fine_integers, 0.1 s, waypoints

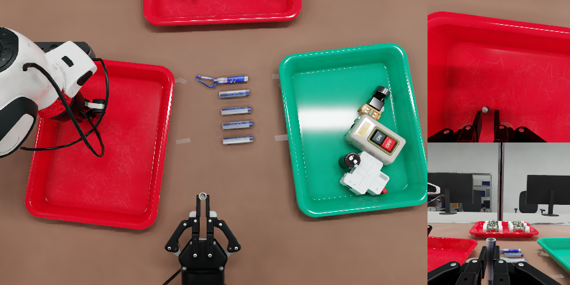R 306 15 119, 100 -2 0, -2 -100 1, 13. L 483 260 25, -3 -1 -100, -1 -100 1, 20. Camera 307 -18 865, 14 2 -99, -2 -100 -2
30599,1498,11880,22127,-109,22082,1274,48301,25967,2550,31324,-198,-400,1992

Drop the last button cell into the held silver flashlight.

30594,1505,11873,22170,-60,22120,28,48665,26269,2070,31359,-234,-1,1949
